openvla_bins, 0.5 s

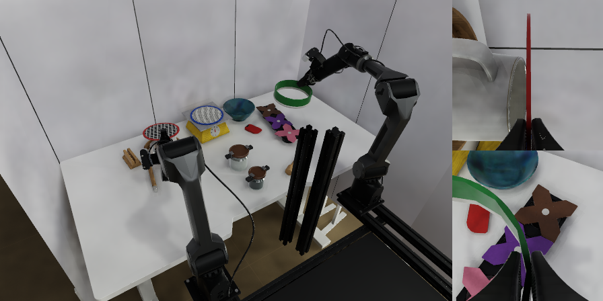R 291 -264 1242, -59 28 76, 56 -54 63, 6. L -228 -42 1170, -26 -49 83, -5 -85 -52, 3. Camera 848, 0 -75 -66

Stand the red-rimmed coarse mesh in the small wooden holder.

128 128 128 128 128 128 0 127 109 111 128 126 130 0
